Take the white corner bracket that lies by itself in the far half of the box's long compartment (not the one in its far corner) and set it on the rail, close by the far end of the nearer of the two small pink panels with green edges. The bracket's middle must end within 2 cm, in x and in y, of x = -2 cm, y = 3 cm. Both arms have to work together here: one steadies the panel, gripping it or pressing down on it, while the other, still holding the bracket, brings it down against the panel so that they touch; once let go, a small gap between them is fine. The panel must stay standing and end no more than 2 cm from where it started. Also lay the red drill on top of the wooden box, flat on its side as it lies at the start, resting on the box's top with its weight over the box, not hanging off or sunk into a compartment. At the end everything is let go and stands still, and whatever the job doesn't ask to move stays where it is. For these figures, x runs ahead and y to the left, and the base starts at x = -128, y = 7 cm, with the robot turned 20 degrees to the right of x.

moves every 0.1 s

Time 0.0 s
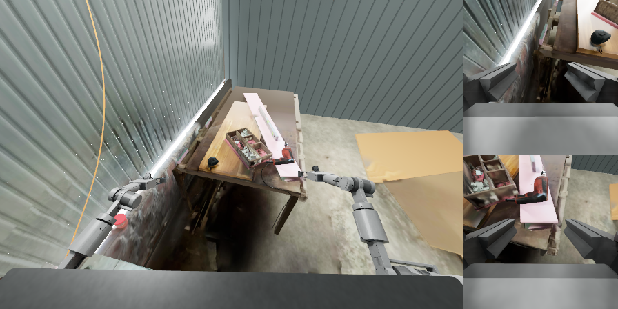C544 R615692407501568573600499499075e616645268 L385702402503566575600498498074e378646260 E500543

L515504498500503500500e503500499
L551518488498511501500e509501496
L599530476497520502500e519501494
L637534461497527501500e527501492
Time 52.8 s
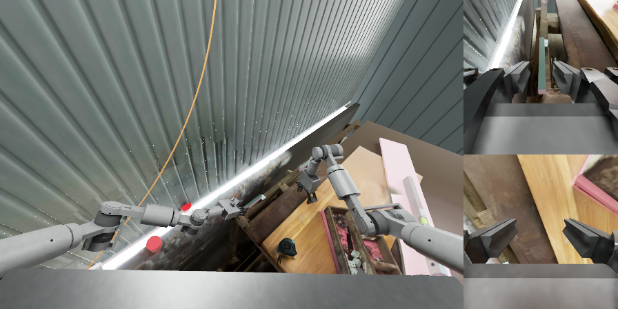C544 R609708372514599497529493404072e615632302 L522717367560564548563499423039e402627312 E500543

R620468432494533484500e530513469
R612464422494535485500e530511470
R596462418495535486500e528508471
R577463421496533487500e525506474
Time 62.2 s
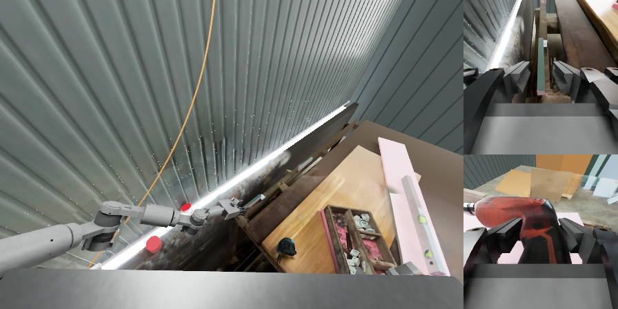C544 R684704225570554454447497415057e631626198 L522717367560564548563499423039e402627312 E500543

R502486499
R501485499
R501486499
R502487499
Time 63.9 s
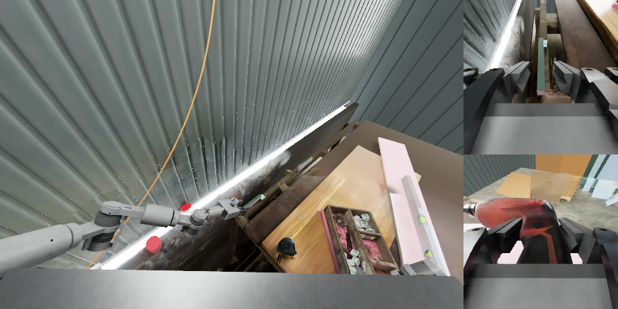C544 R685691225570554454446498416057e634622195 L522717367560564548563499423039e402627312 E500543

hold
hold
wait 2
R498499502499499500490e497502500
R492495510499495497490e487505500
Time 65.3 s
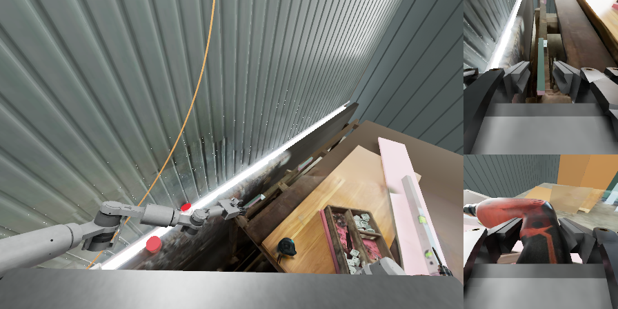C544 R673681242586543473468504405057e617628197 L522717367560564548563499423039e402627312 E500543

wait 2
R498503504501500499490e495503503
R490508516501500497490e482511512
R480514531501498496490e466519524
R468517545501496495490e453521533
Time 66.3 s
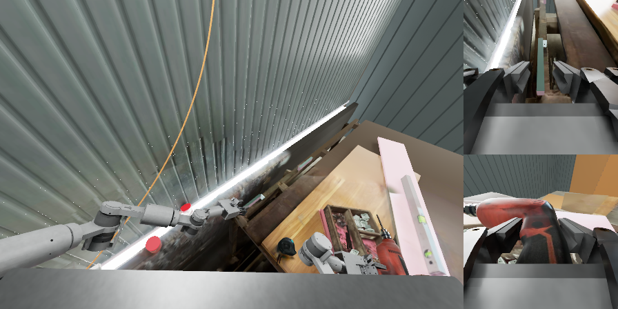C544 R648689277594532488484507401057e587638219 L522717367560564548563499423039e402627312 E500543

R472498534501494498490e475500518
R489499513e491500507
R498500502
hold
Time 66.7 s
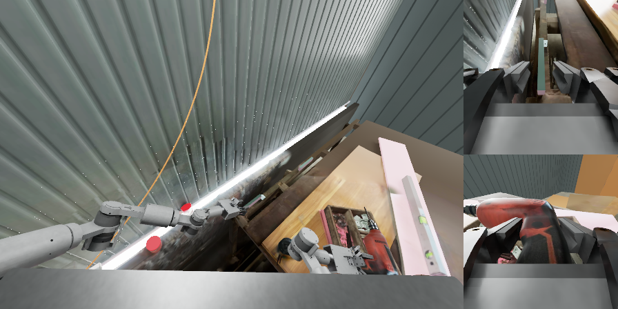C544 R644689282595531491488508401057e582638223 L522717367560564548563499423039e402627312 E500543

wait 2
R500504500
R501508499
R501509499500500499490e518508507
R501508500e523510510
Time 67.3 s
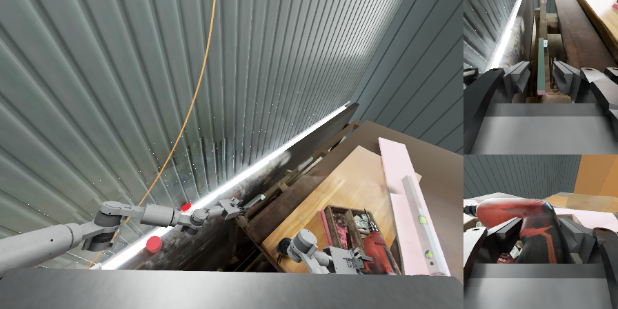C544 R644692281595531490487508401057e585639225 L522717367560564548563499423039e402627312 E500543

R502507501499499499490
R501506500
R500504499e516506508
R500504500e520508510
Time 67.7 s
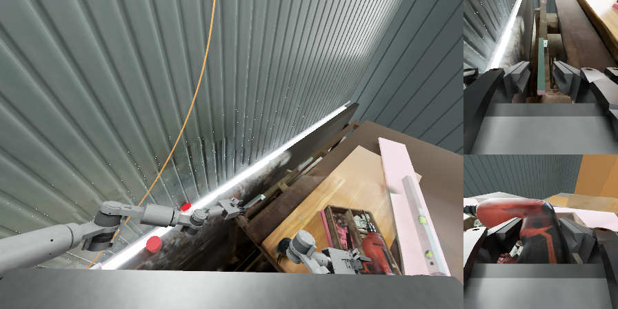C544 R644694281595530491488507401057e591642227 L522717367560564548563499423039e402627312 E500543

R502504501501500499490
R501504501
R500504500e512504509
R500504500e515505510
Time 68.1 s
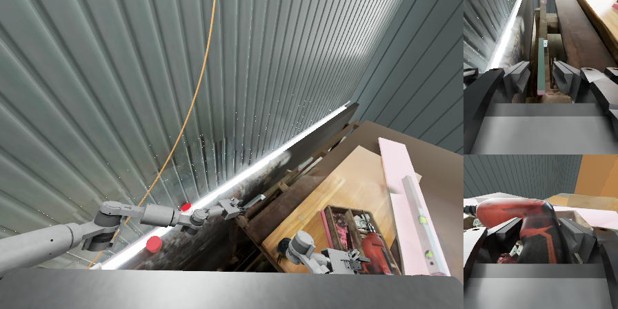C544 R645696281595529491488508401057e596643230 L522717367560564548563499423039e402627312 E500543

R501504500
R500503500
R500503500
R500504500e510504509
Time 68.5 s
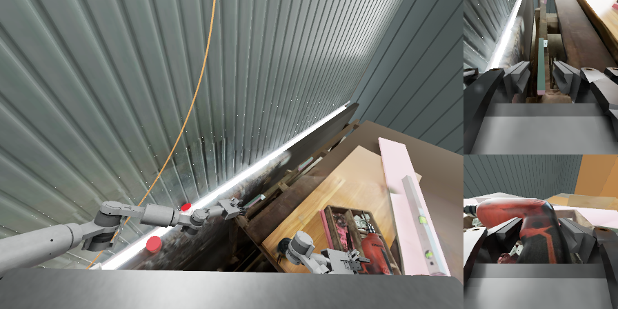C544 R645697281595529491488508401057e597644231 L522717367560564548563499423039e402627312 E500543

R500504500e512504511
R501503501
R500503500
R500504500
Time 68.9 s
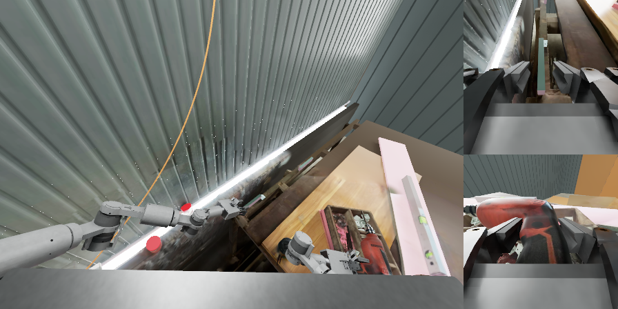C544 R645699281595529491488508401057e601645233 L522717367560564548563499423039e402627312 E500543

R500504500e507503508
R499503500e508503509
hold
hold
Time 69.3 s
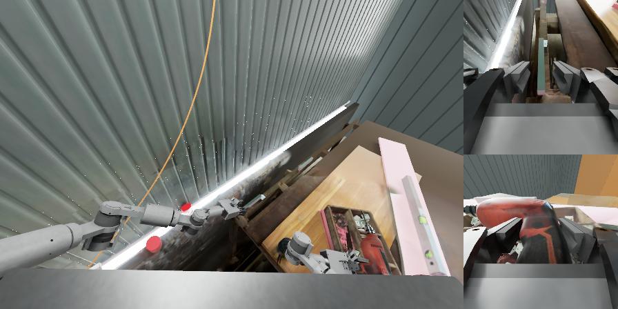C544 R645699281595529491488509401057e603646235 L522717367560564548563499423039e402627312 E500543

hold
hold
R500501500499500500518
R500501500499500500518
R500500500499500500517
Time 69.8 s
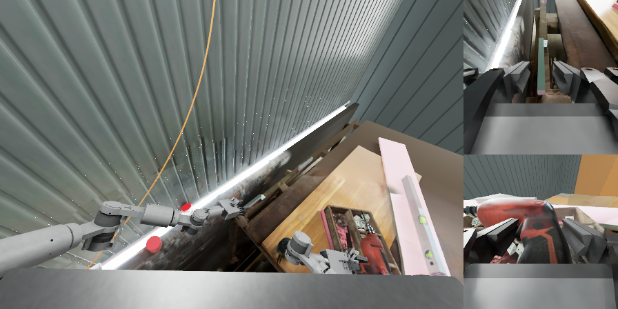C544 R645699282595528491488510401069e603646235 L522717367560564548563499423039e402627312 E500543

R500501500499500500508
hold
hold
hold
R499494500
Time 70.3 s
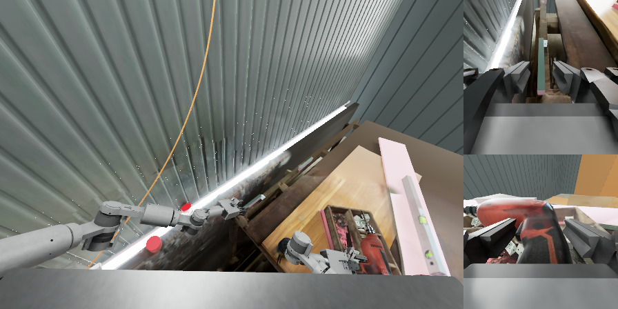C544 R645698282595528491487509401073e603646235 L522717367560564548563499423039e402627312 E500543

R499488500
R500487500
R500487500
R500489500e510501503
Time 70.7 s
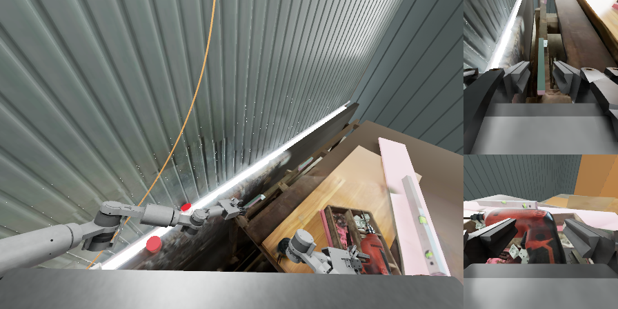C544 R645693282596528491488509401073e604645235 L522717367560564548563499423039e402627312 E500543

R498489500e510502505
R497487501
R497487501
R496487501
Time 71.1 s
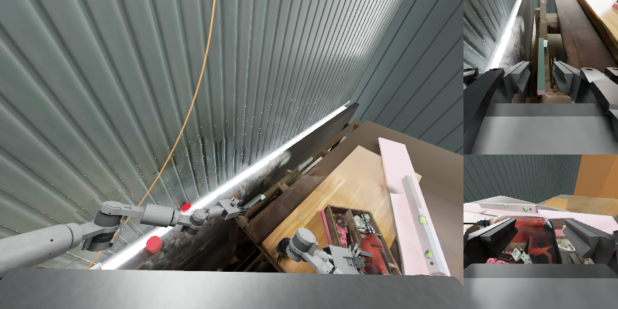C544 R644687282596528490488509401073e606646235 L522717367560564548563499423039e402627312 E500543

R496487500
R496487500
R497489501
R496489501
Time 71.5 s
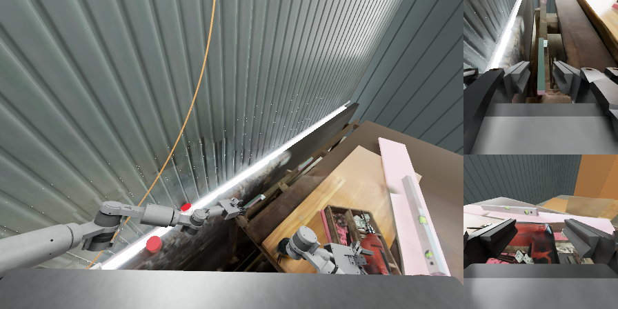C544 R642682282596528490488509401073e606646236 L522717367560564548563499423039e402627312 E500543

R495488501
R495488501
R496492500e493499496
R498497500e493499495
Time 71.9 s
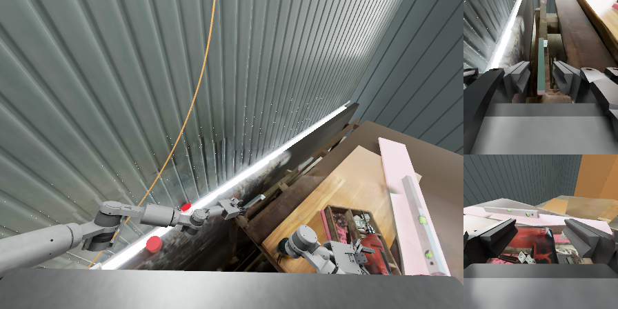C544 R640678283596528491488509401073e605646236 L522717367560564548563499423039e402627312 E500543

hold
hold
hold
hold
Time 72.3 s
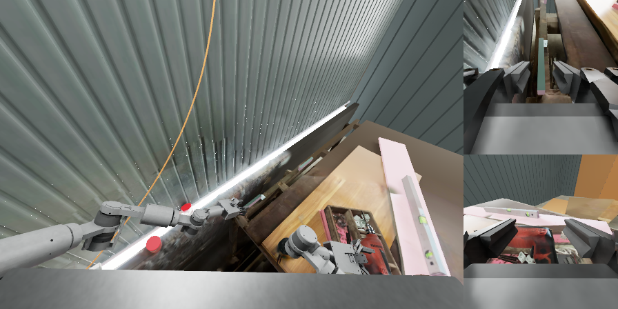C544 R640677283596528491488509401073e604646235 L522717367560564548563499423039e402627312 E500543

hold
hold
hold
hold
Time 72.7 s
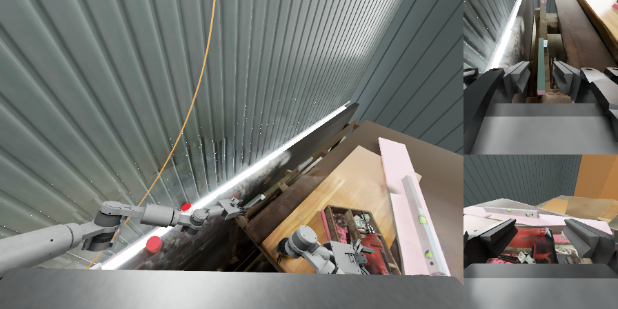C544 R640677283596528491488509401073e604646235 L522717367560564548563499423039e402627312 E500543

hold
hold
hold
hold
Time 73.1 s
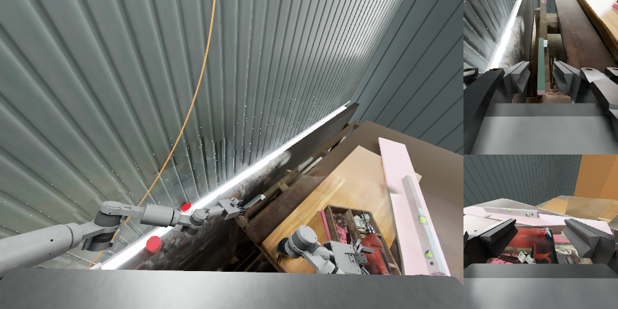C544 R640677283596528491488509401073e604646235 L522717367560564548563499423039e402627312 E500543

done
